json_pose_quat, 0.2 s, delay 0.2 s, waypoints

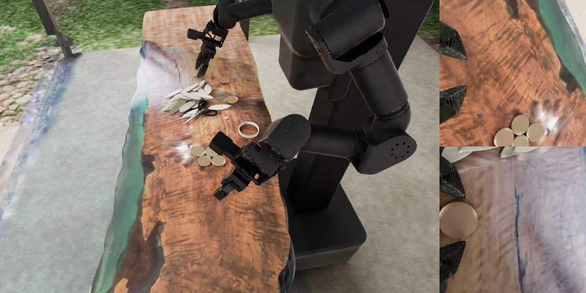R 261 -531 7, 43 1 -90, 0 -100 -1, 64. L 279 252 113, 37 -31 -88, -64 -77 0, 40. Camera 371 778 917, -11 -65 -75, -99 17 0
{"right": {"position": [0.261, -0.531, 0.007], "rotation": [0.004, -0.975, 0.000, -0.221], "gripper": 0.064}, "left": {"position": [0.279, 0.252, 0.113], "rotation": [0.084, 0.910, -0.332, 0.235], "gripper": 0.040}}

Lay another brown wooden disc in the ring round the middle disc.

{"right": {"position": [0.261, -0.531, 0.008], "rotation": [-0.002, -0.975, 0.001, -0.220], "gripper": 0.048}, "left": {"rotation": [0.084, 0.909, -0.333, 0.235], "gripper": 0.039}}
